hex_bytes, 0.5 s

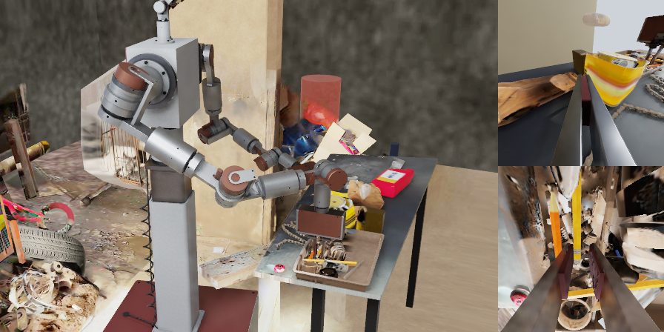R 230 880 1568, 0 100 1, 94 1 -34, 16. L 303 811 1972, 62 21 -76, -77 0 -63, 0. Base. Camera 908, 0 34 94, 100 0 0

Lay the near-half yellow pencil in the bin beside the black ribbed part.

8168217ED7EF7FB80FFFF800800800800800800FFF8008007FD
